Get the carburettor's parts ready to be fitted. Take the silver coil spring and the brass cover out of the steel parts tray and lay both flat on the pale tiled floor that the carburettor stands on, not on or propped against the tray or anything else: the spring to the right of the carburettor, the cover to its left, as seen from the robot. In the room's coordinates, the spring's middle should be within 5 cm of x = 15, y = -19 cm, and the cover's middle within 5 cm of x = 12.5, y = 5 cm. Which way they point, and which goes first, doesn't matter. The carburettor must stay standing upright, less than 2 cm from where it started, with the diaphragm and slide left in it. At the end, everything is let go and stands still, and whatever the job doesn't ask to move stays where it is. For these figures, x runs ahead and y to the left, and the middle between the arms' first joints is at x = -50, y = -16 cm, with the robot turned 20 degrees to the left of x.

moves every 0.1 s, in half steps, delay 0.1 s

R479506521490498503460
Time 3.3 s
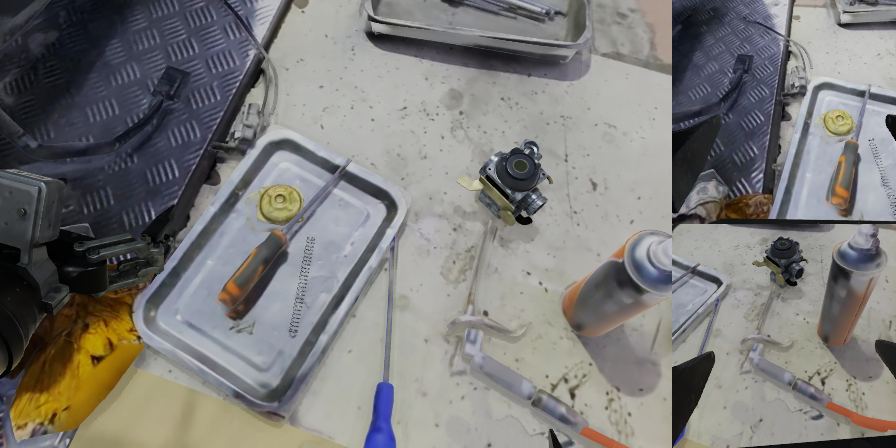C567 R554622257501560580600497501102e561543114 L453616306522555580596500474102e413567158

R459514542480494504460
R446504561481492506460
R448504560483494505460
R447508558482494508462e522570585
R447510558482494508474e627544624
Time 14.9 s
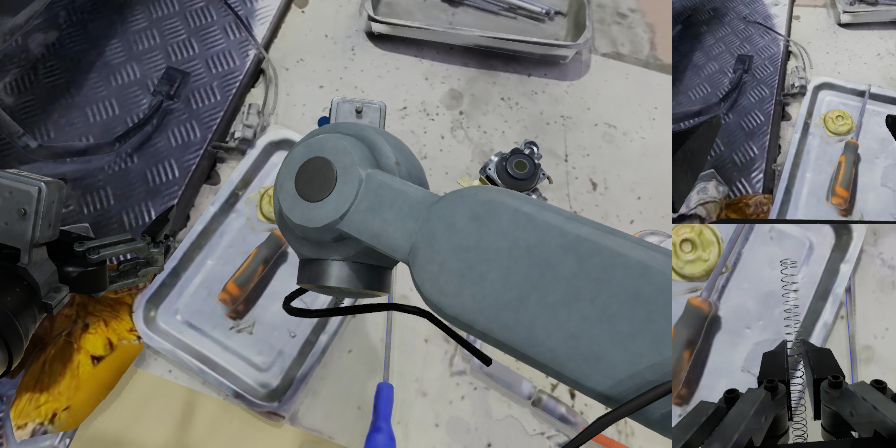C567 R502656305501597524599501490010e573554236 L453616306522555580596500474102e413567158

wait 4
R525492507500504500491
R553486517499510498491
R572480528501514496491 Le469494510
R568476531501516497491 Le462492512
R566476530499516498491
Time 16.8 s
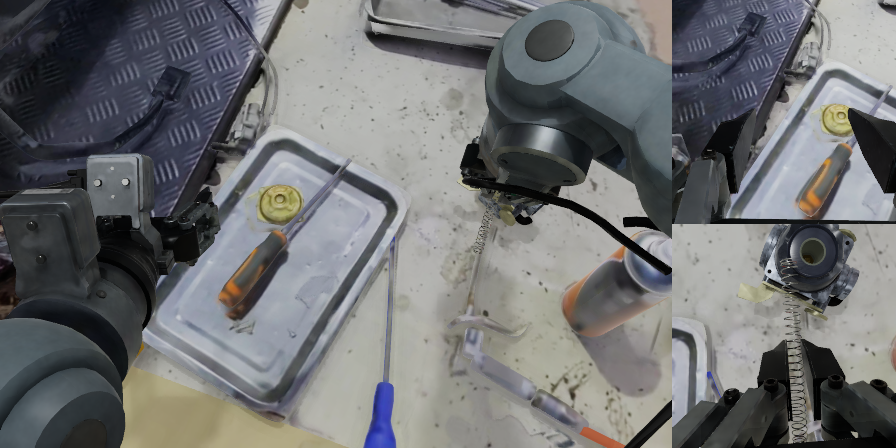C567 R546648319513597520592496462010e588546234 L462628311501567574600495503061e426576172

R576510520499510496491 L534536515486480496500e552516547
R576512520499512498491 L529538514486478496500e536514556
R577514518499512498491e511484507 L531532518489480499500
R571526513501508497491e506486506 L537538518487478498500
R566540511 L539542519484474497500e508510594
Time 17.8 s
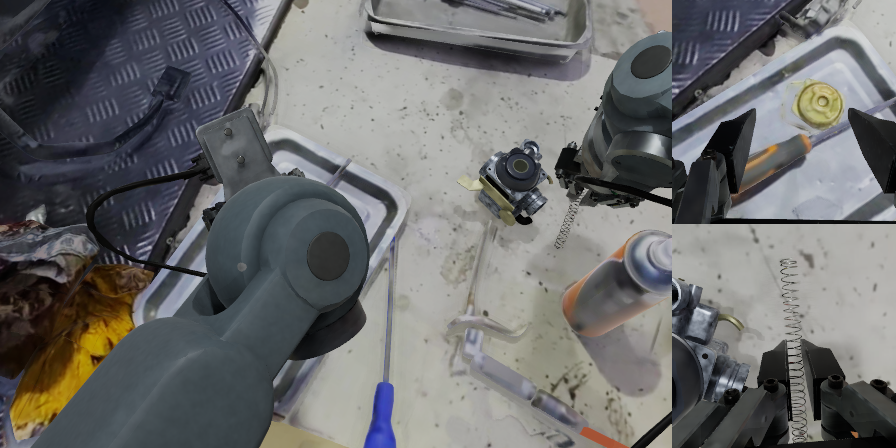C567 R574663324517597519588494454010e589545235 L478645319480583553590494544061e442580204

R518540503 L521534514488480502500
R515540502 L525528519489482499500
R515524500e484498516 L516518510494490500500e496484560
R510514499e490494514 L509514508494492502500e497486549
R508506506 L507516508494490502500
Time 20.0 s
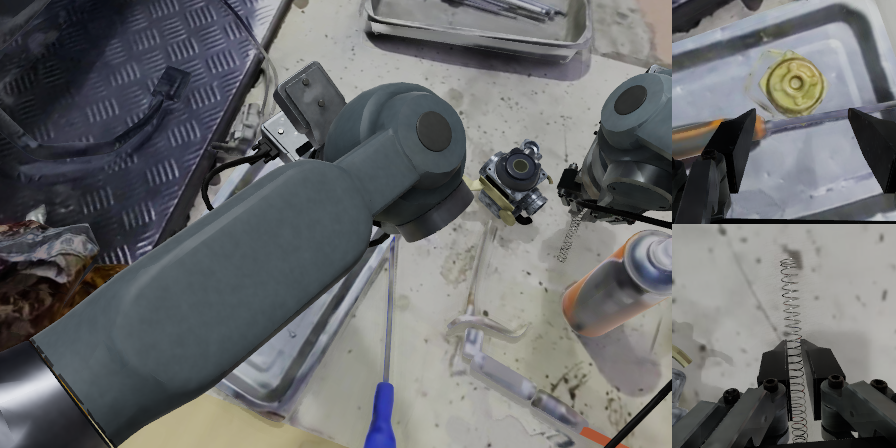C567 R578674324517597518588493454011e582545240 L487657324471589534576500565061e446570237

R496478495500500500512 L479552513
R489454491 L479554513e503484529
R475436500 L481544514e501482531
R457428511 L478536517
R458444513 L483526512
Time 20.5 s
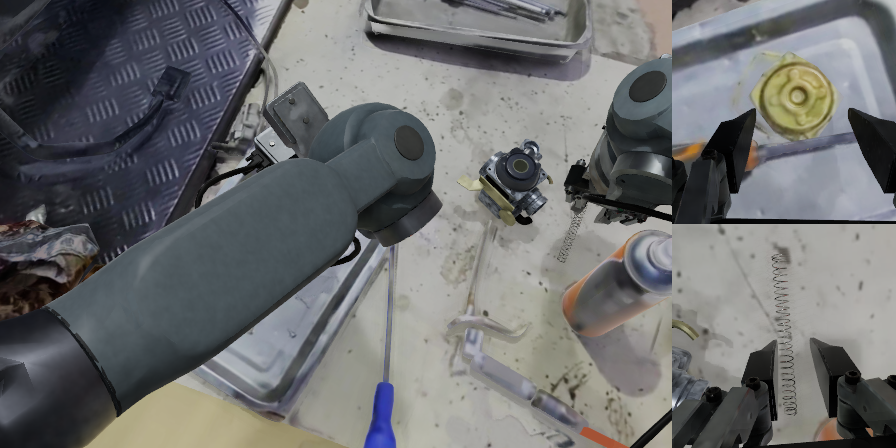C567 R577666322518597517588492453023e588543238 L484668328471590534576499566061e447568241

R462446512 L489518505
R463440508 L495514504
R460442513 L497510505
R457440516 L499506503
R457438511 L499504503
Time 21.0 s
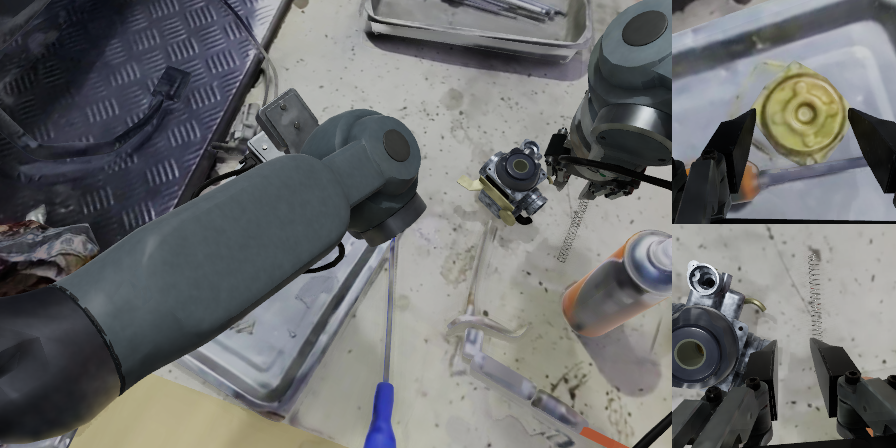C567 R567653323518597518588492454023e592539238 L482672329471590534575500566061e448566244

R462442514 L499504503e498490513
R478466511 L498504501500500500492e498492513
R495488506 L498504501501502502492
R503496503 L497504497501500502484
R503496503 L496504495498500501484
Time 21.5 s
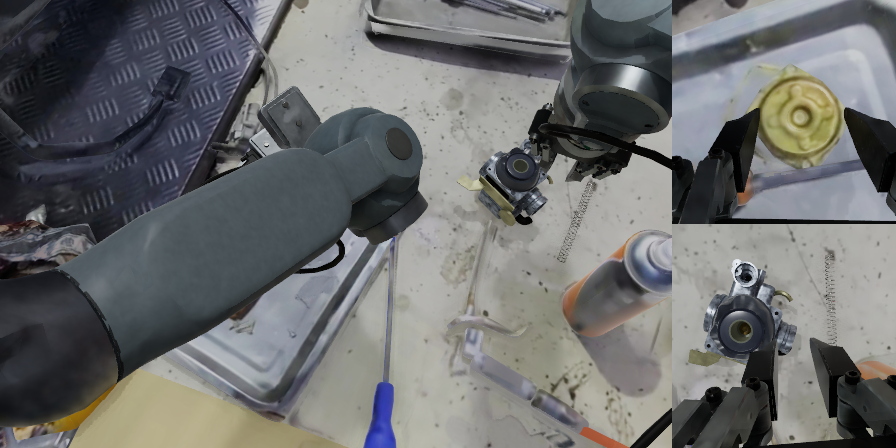C567 R562645324517597518588493454023e592537239 L482672330471589534575500566055e447564246

R501496504 L496504495498500501484
R501496504 L498506494498500501484
R501496502 L498506494500500500492
R501496502 L496506495500500500492
R501496502 L488498502498500501492
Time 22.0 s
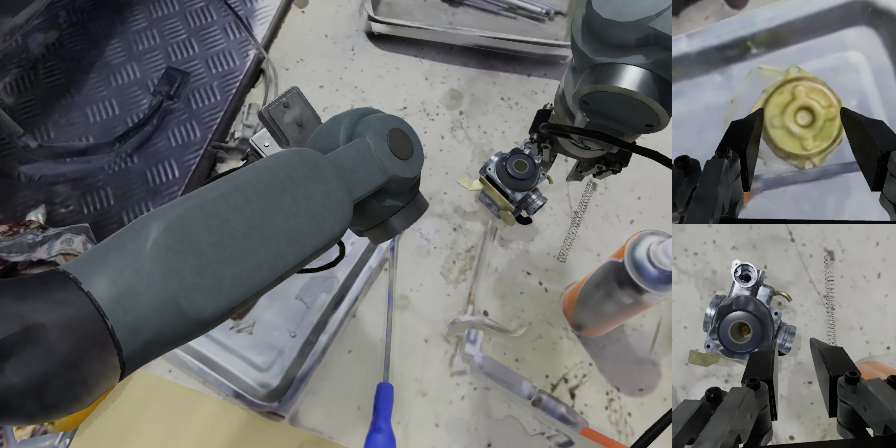C567 R562645324517597518588493454023e592537239 L482672330470589534575500566051e447564247

R501496504 L478490509
R501496504 L478472511
Re500488508 L492458509
Re500488508 L510468505
R505498503 L512474505e479490515
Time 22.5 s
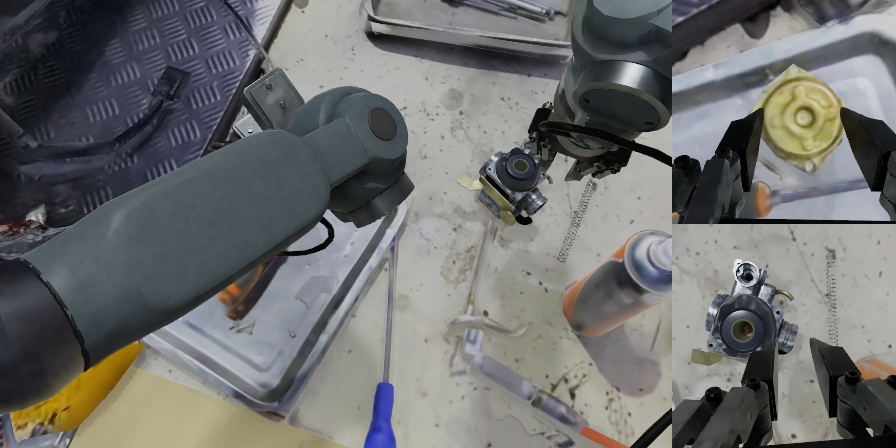C567 R561645325517597518588493453023e592536239 L478667332469589533575501566051e443564248

L507474502e481488519
L505468511
L511474507
L508480504
L504482505
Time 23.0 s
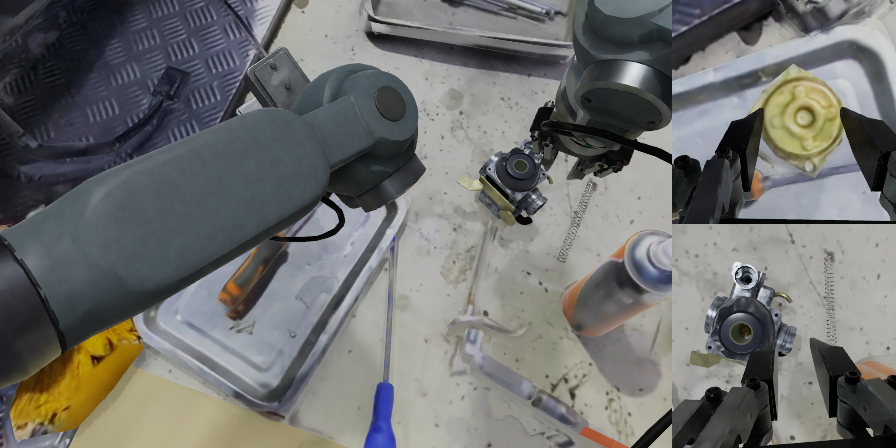C567 R562645325517597518588493454023e593536240 L480662332470589533575501566051e440562250

L505484503e488488514
L505484503e486486517
L502482508
Re500490506 L503488503
Re500490506 L503496501
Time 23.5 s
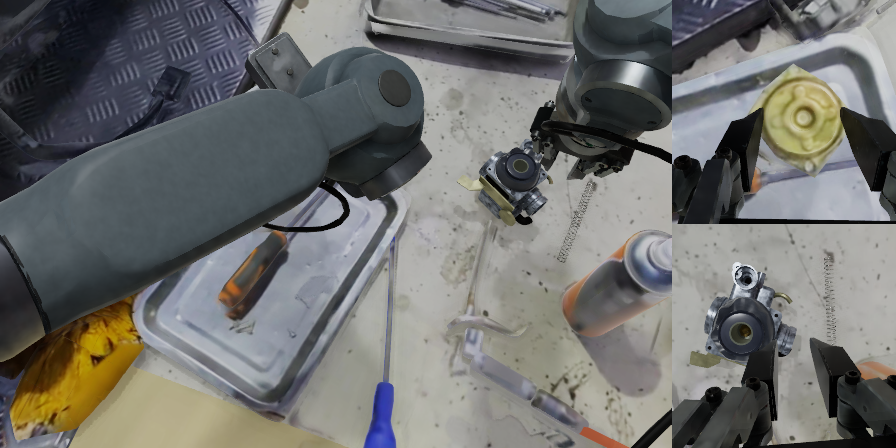C567 R562645325517597518588493453023e593535240 L480658333470589534575501566051e438560253

hold
hold
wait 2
L513500508502516499490
L524500518504532499490
L528500523504538501490
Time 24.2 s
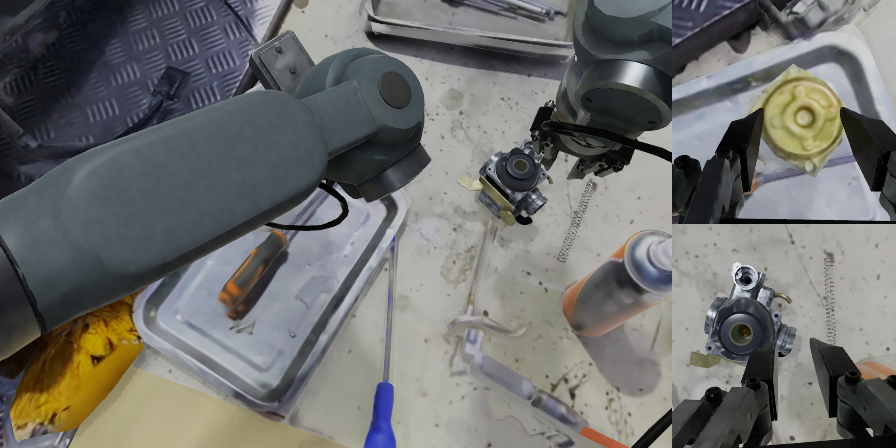C567 R562644325517597518588493454023e593534240 L482658334473589536580500560051e437560253

L530500522504538501490
L532498521504538501490
L528498523504538501490
L530500522504538501490
L528500523504538501490
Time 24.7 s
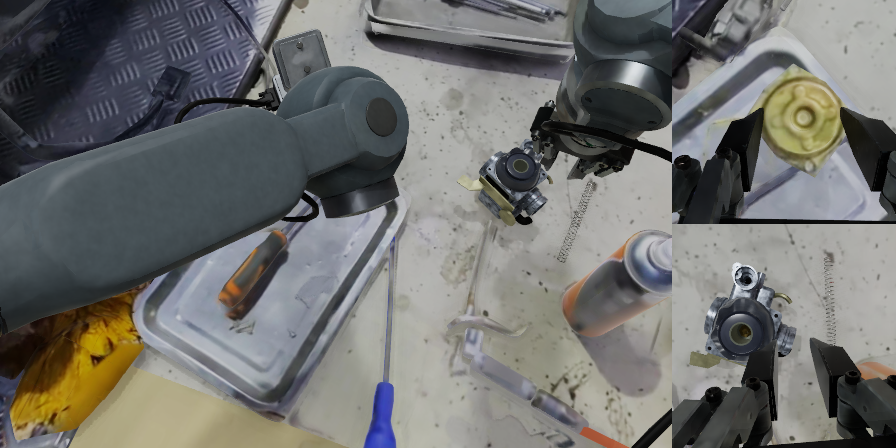C567 R562644325517597518588493454023e593534240 L490658340487588547596498530051e433558254

L528500523504538501490
L528498523504538501490
L528498523503538501490
L524500524503536501490
L520500525504536501490
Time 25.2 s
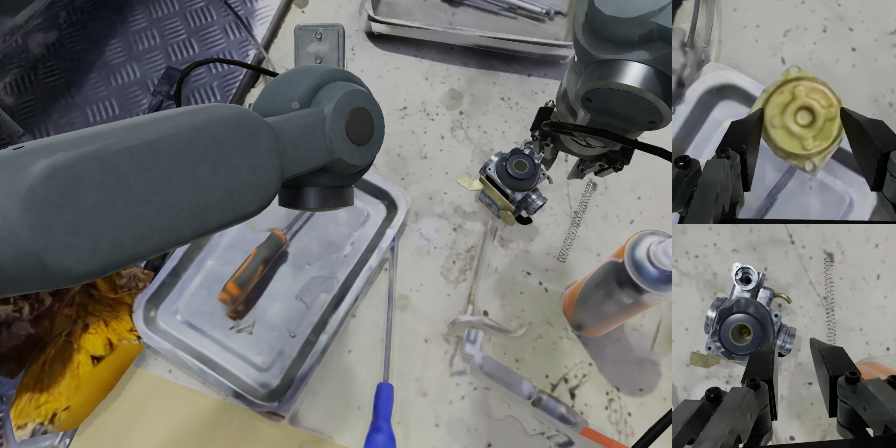C567 R562644325517597518588493454023e593534240 L499658345505586551600497495051e430555258

L520502523505538503490
L520504523505538503490
L522502524505536503490
L520504523503536503490
L521506521503536501490
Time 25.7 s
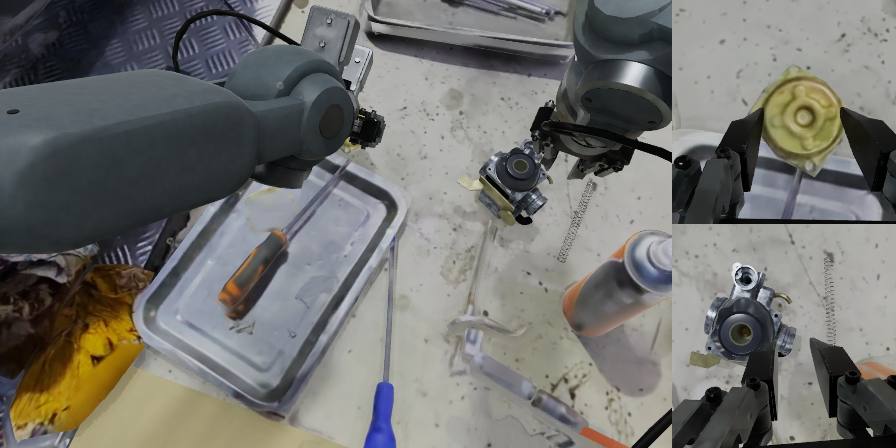C567 R562644325517597518588493454023e593534240 L507659351522584550592498462051e430550263

L515518521503528501490
L510532518503522503490
L505552509503512503490
L495564506
L487556500
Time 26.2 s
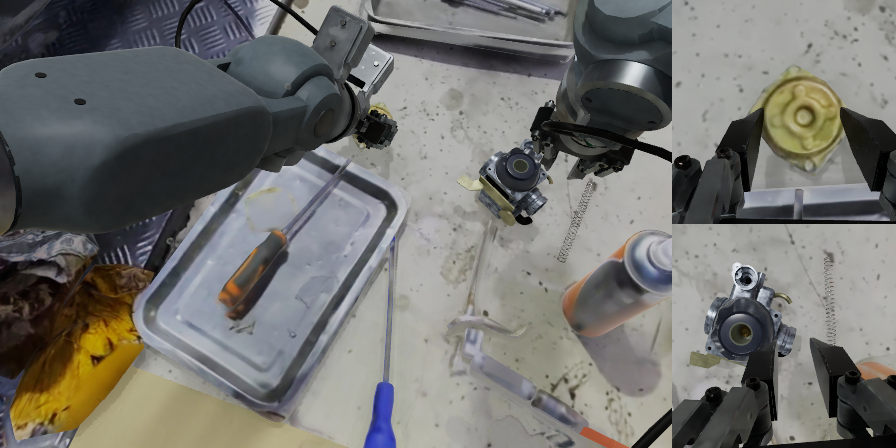C567 R562644325517597518588493454023e593534240 L513665354532583546582499443051e440548265

L484536501
L485518505
L492514502
L497508499500500500514
L497506497500500500512
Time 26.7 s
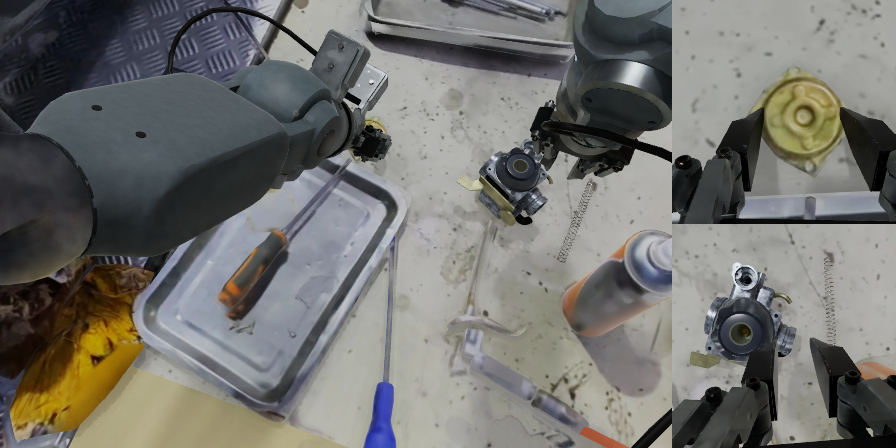C567 R562644325517597518588493454023e593534240 L512672354531583546583500444051e449551262

L495504497498500501510
hold
hold
hold
hold
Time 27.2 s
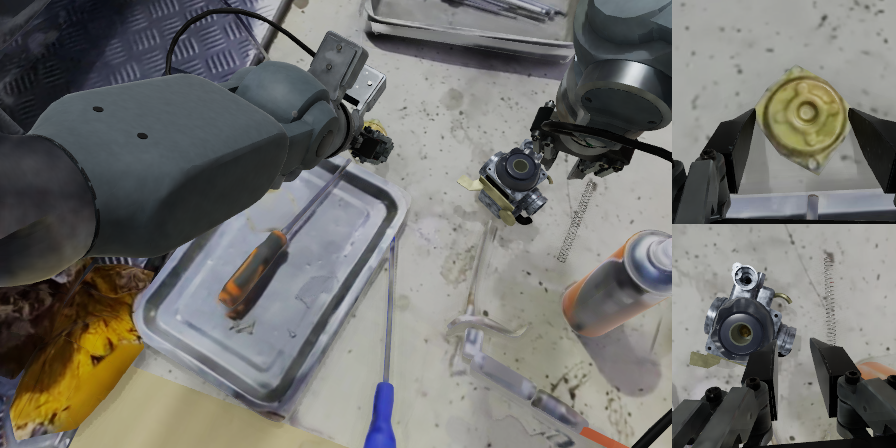C567 R562644325517597518588493454023e593534240 L511672354531583546583500444061e447551262

L495480489
L488460483
L492440475
L508432466e404492501
L506426460e406492494
L498422461
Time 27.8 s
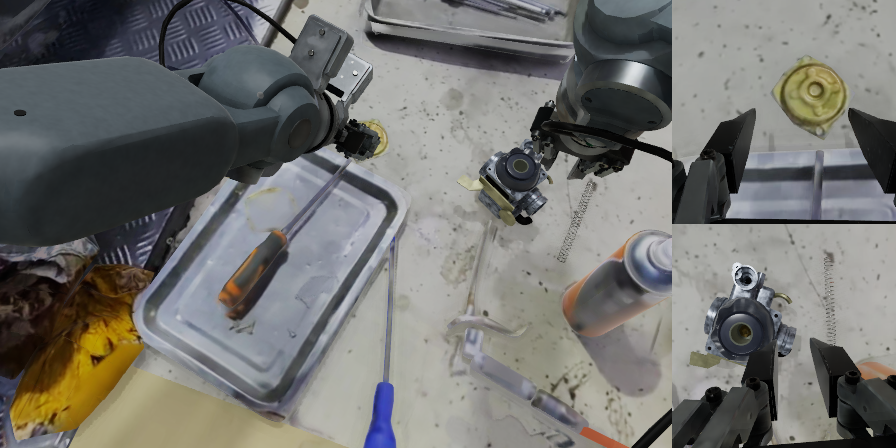C567 R562644325517597518588493454023e593534240 L505662350529584546583502445061e429548264

L502450474
L513476488
L509494495
hold
hold
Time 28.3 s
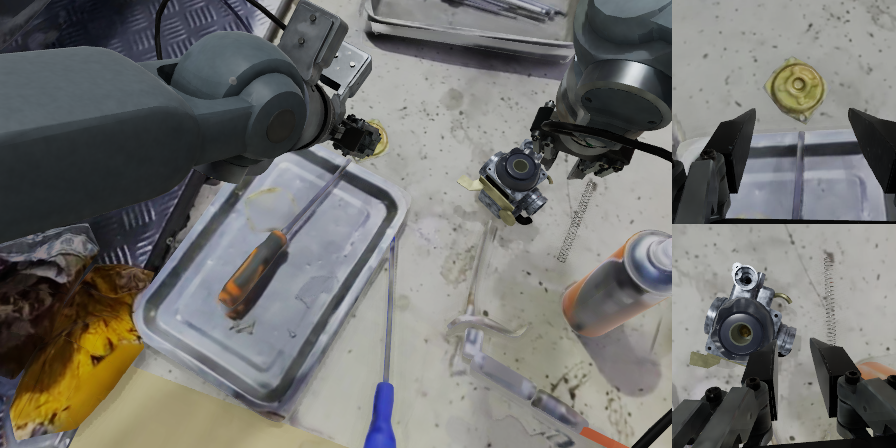C567 R562644325517597518588493454023e593534240 L506654346531583546583500444061e419547263

hold
hold
hold
hold
hold
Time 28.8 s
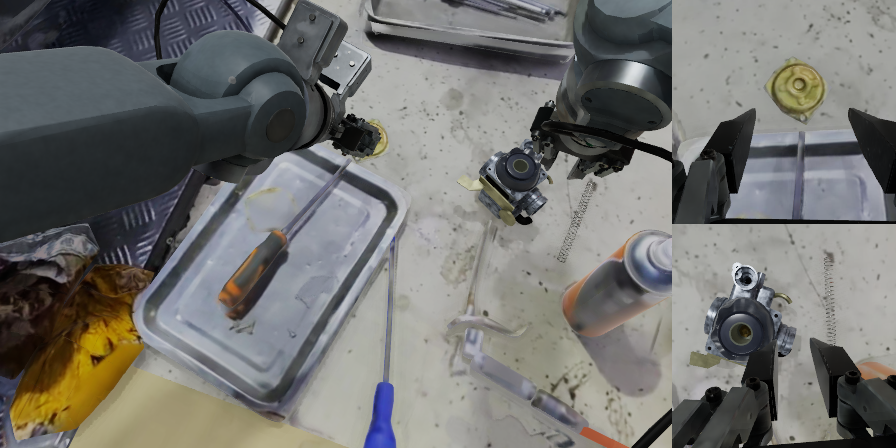C567 R562644325517597518588493454023e593534240 L505653346531583546583500444061e419547263

hold
hold
hold
hold
hold
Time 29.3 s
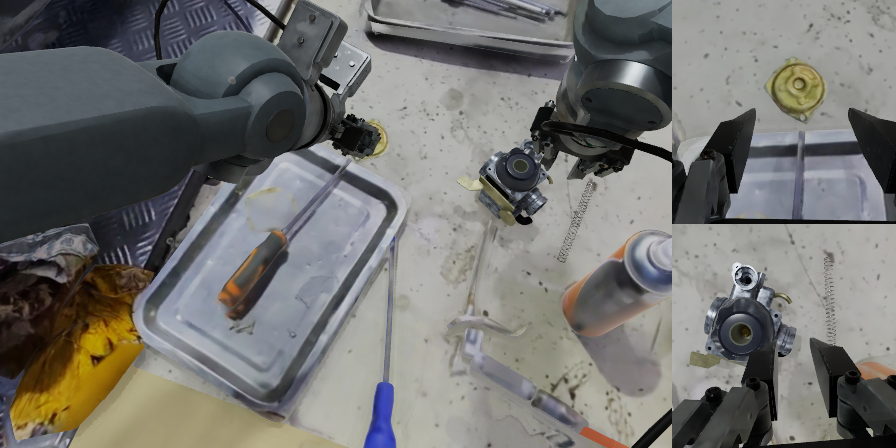C567 R562644325517597518588493454023e593534240 L505654346531583546583500444061e419547263

done
